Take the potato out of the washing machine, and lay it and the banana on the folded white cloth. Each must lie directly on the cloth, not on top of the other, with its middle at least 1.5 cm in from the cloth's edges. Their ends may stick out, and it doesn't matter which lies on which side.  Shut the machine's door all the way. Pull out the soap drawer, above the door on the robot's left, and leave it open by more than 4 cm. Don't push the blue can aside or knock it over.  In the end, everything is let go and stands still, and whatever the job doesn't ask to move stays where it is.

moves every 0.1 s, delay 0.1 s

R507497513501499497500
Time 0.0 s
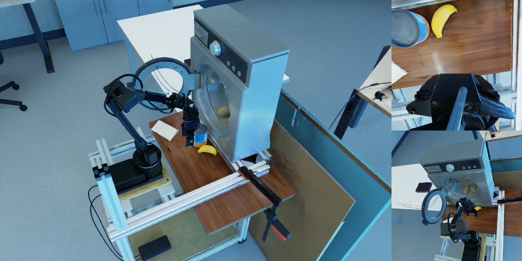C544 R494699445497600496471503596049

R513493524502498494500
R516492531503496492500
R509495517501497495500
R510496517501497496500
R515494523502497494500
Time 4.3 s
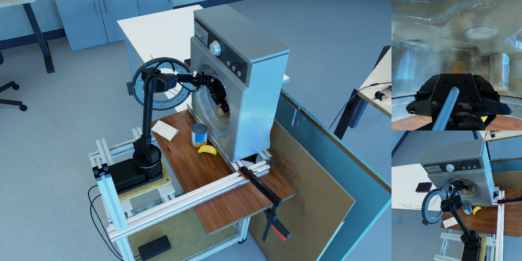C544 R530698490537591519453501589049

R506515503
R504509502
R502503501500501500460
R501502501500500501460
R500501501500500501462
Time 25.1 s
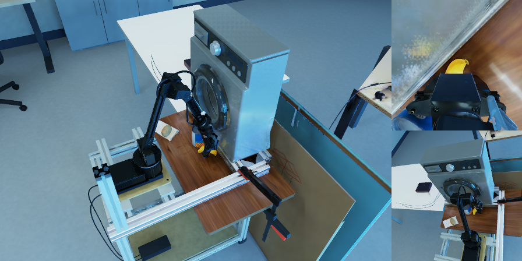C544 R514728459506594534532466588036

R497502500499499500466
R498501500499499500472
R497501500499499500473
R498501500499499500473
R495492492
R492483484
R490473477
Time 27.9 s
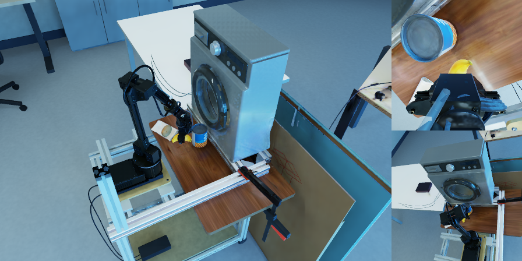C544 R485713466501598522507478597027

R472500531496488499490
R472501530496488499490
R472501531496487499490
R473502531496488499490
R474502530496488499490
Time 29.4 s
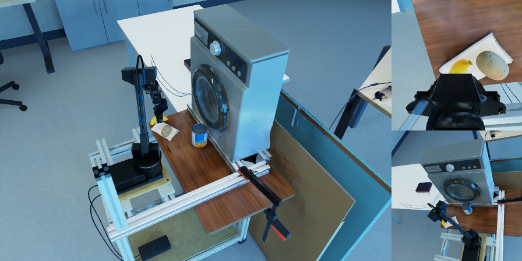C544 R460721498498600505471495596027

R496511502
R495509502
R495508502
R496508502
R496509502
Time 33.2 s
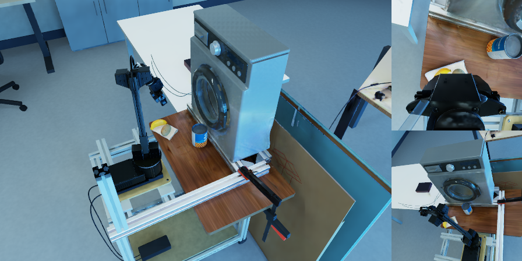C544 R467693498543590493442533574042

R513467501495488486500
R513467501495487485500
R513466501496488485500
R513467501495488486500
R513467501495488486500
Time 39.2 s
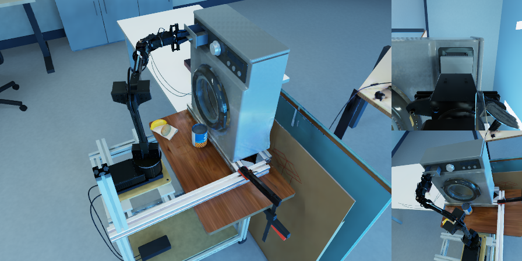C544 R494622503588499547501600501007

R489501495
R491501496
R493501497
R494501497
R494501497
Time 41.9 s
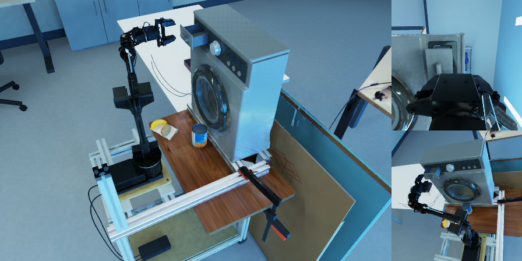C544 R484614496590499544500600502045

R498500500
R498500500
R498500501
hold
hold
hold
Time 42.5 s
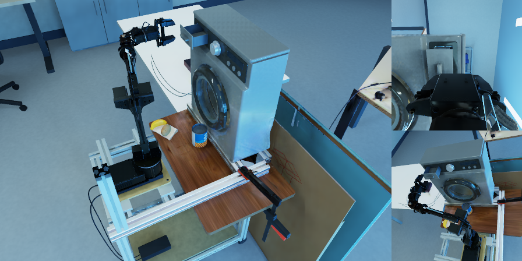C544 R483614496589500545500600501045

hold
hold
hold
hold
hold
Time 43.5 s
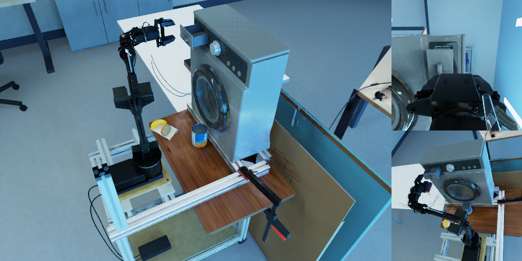C544 R483614496589500545500600501045

done
